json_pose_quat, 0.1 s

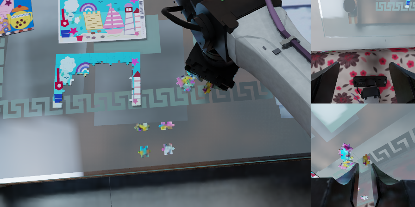R 423 -117 33, 24 -14 -96, -58 -81 -3, 21. L 277 340 294, 50 -1 -87, -1 -100 1, 87. Camera 155 -28 704, 32 1 -95, -7 -100 -3
{"right": {"position": [0.423, -0.117, 0.033], "rotation": [0.029, 0.943, -0.303, 0.137], "gripper": 0.021}, "left": {"position": [0.277, 0.340, 0.294], "rotation": [0.005, 0.966, -0.002, 0.257], "gripper": 0.087}}

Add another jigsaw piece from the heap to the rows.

{"right": {"position": [0.422, -0.117, 0.024], "rotation": [0.034, 0.944, -0.302, 0.130]}, "left": {"position": [0.276, 0.340, 0.294]}}
